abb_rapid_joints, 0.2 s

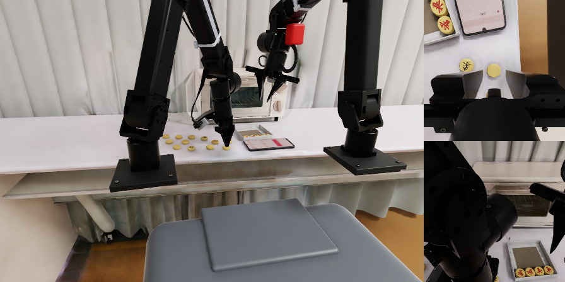R joints 15 99 73 -64 -17 46, 279 -110 161, -11 27 -96, 52 84 18, 22. L joints -41 115 60 -30 4 -119, 253 15 29, -2 -13 -99, -99 16 0, 39. Camera -470 174 352, 91 -14 -40, -15 -99 0
T_ROB_R: MoveAbsJ [15.3,99.2,73.1,-64.3,-17.4,46.1], vmax, fine, tool0;
T_ROB_R: g_MoveTo 22.1;
T_ROB_L: MoveAbsJ [-41.4,114.9,60.5,-30.3,4.3,-119.4], vmax, fine, tool0;
T_ROB_L: g_MoveTo 38.7;

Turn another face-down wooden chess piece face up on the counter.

T_ROB_R: g_MoveTo 23.0;
T_ROB_L: MoveAbsJ [-41.3,116.2,59.9,-28.4,4.3,-119.1], vmax, fine, tool0;
T_ROB_L: g_MoveTo 39.6;
